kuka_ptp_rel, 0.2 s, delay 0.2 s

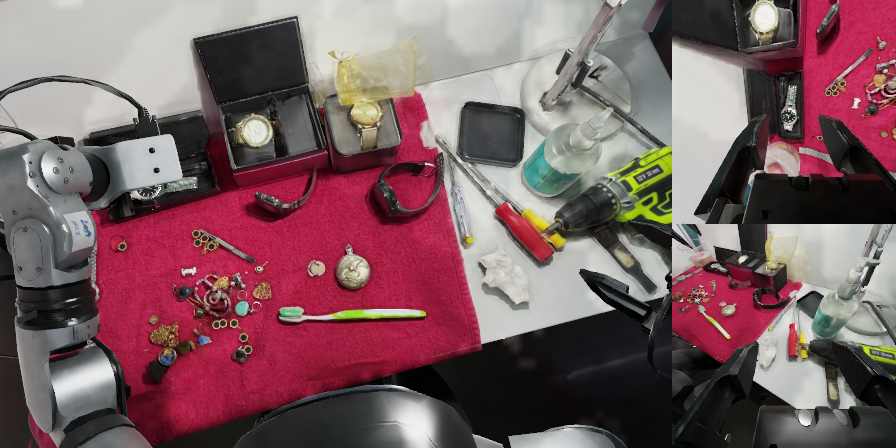R joints 29 -43 -55 -14 33 30 72, 172 -320 142, 73 44 -52, 49 -87 -5, 80. L joints -60 45 -13 18 34 13 -92, 377 180 125, 31 -27 -91, -95 -2 -32, 54. Camera 104 9 699, 28 -6 -96, -21 -98 0

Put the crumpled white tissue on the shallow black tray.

R: PTP_REL {A1 -0.75, A2 -4.85, A3 2.78, A4 -7.08, A5 0.80, A6 10.96, A7 -6.29}
L: GRIP(55.3)
